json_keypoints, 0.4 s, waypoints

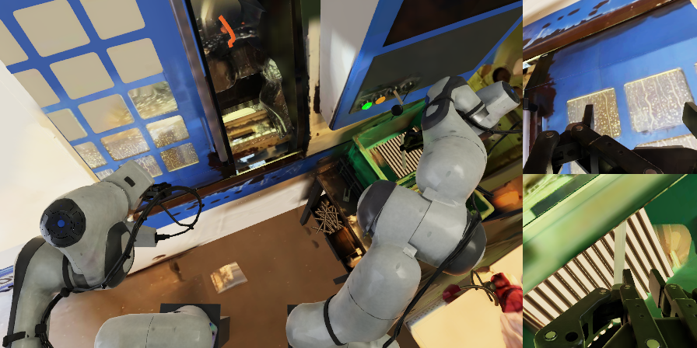R 570 -514 171, 2 36 -93, 6 93 36, 21. L 351 260 391, 49 0 -87, 2 100 1, 88. Camera 76 -40 1143, 38 2 -93, 1 -100 -1
{"right": {"points": [568.3, -557.4, 282.8, 568.8, -533.7, 163.4, 571.5, -495.1, 178.3]}, "left": {"points": [292.0, 260.2, 495.5, 351.8, 314.0, 391.4, 350.2, 206.2, 390.6]}}

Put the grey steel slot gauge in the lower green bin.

{"right": {"points": [481.2, -461.3, 399.7, 471.3, -460.0, 273.4, 502.4, -388.9, 297.9]}}
